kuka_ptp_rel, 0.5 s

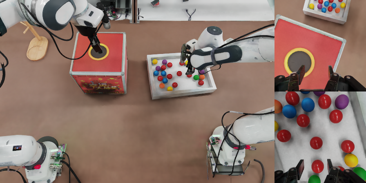R joints 2 4 16 -145 4 150 -59, 436 -371 100, -2 5 -100, 96 -26 -3, 51. L joints 0 -5 -38 -108 -11 110 40, 425 149 399, 0 -18 -98, -96 -26 5, 51. Camera -73 23 1027, 38 -5 -92, -9 -100 2

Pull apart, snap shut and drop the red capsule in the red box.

R: PTP_REL {A1 -0.31, A2 0.19, A3 -0.30, A4 -0.65, A5 -0.36, A6 1.03, A7 -0.39}
R: GRIP(50.0)
L: PTP_REL {A1 0.00, A2 -0.02, A3 0.13, A4 0.00, A5 0.00, A6 0.00, A7 0.00}
L: GRIP(51.8)
